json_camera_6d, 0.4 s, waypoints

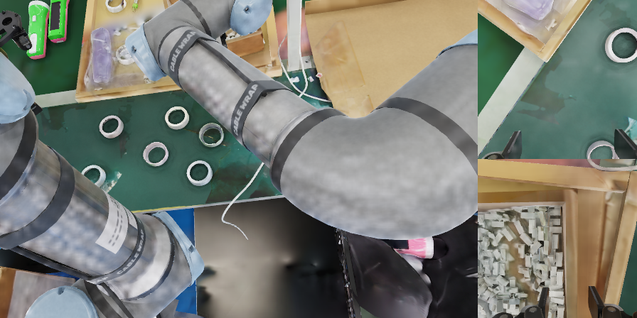R -43 -260 882, 10 25 96, 23 94 -26, 41. L -442 -125 826, 13 39 91, 64 66 -38, 88. Camera 763, -13 -40 -91
{"right": {"position": [-0.043, -0.260, 0.882], "rotation": [0.968, -0.251, -0.033, 0.234, 0.937, -0.261], "gripper": 0.041}, "left": {"position": [-0.442, -0.125, 0.826], "rotation": [0.753, -0.637, 0.165, 0.644, 0.662, -0.383], "gripper": 0.088}}

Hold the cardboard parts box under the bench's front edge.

{"right": {"position": [-0.040, -0.253, 0.904], "rotation": [0.967, -0.251, -0.033, 0.233, 0.935, -0.267], "gripper": 0.000}, "left": {"position": [-0.442, -0.125, 0.826], "rotation": [0.753, -0.636, 0.165, 0.644, 0.663, -0.383], "gripper": 0.088}}
